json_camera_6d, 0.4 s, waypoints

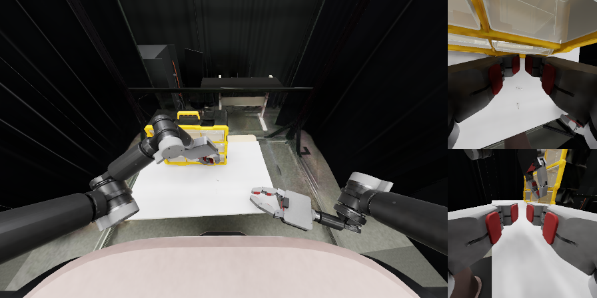R 140 228 631, -93 -24 26, 36 -70 62, 24. L -54 75 743, 31 36 88, 95 -20 -25, 19. Base. Camera 680, 0 -66 -75
{"right": {"position": [0.140, 0.228, 0.631], "rotation": [-0.033, -0.671, -0.740, 0.358, -0.700, 0.618], "gripper": 0.024}, "left": {"position": [-0.054, 0.075, 0.743], "rotation": [-0.090, -0.910, 0.406, 0.947, -0.204, -0.248], "gripper": 0.019}, "base": [0.000, 0.000, 0.000]}

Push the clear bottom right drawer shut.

{"right": {"position": [0.141, 0.228, 0.631], "rotation": [-0.035, -0.672, -0.740, 0.359, -0.699, 0.618], "gripper": 0.024}, "left": {"position": [-0.054, 0.071, 0.745], "rotation": [-0.085, -0.908, 0.409, 0.946, -0.202, -0.252], "gripper": 0.019}, "base": [0.000, 0.000, 0.000]}
